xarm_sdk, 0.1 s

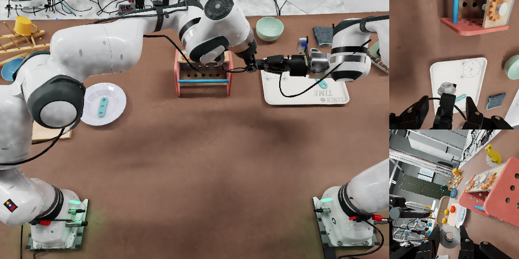R 462 -220 261, 22 96 -19, 29 -25 -92, 32. L 451 -201 297, 27 -42 -87, 96 3 29, 56. Camera -188 -2 1049, 44 2 -90, -1 -100 -2
right.set_servo_cartesian([462.1, -220.5, 260.5, -101.7, -19.6, -8.9])
right.set_gripper_position(302)
left.set_servo_cartesian([450.9, -200.6, 296.9, 161.7, 24.2, 84.1])
left.set_gripper_position(531)

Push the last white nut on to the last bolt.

right.set_servo_cartesian([465.7, -219.8, 259.8, -101.4, -19.7, -10.4])
right.set_gripper_position(0)
left.set_servo_cartesian([451.1, -198.6, 295.5, 161.9, 24.1, 84.3])
left.set_gripper_position(532)
